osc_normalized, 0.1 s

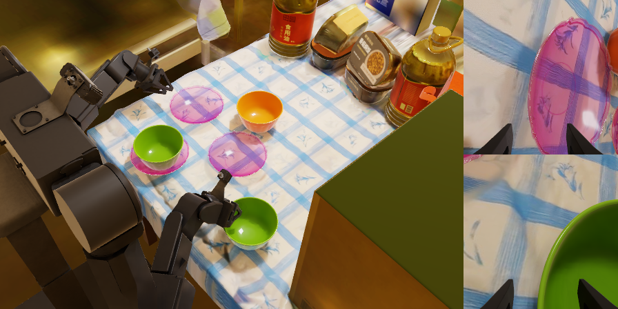R 352 -140 58, 69 -2 -72, 22 -95 23, 46. L 478 358 70, 56 -49 -67, 25 -67 69, 40. Camera -105 -686 1169, 40 49 -77, 77 -63 1

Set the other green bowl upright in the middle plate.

[-0.002, -0.001, -0.001, -0.004, 0.006, 0.003, 1.00, 0.000, 0.000, 0.000, 0.000, 0.000, 0.000, 0.22]
